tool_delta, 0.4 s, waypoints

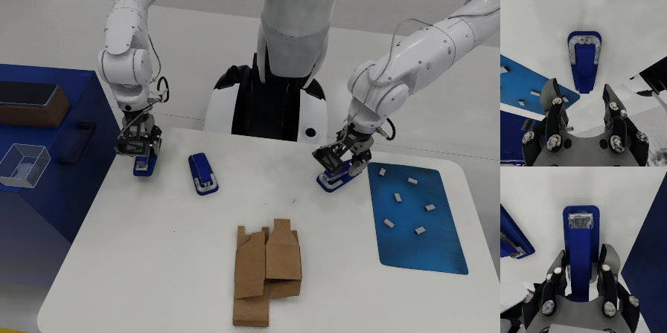R -269 684 545, -1 97 -22, -100 0 3, 55. L 270 662 503, 0 100 0, -55 0 84, 67. Camera 729, 2 81 59, 100 -3 0

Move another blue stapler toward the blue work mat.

R507454465508500457485 L500500500500500500501
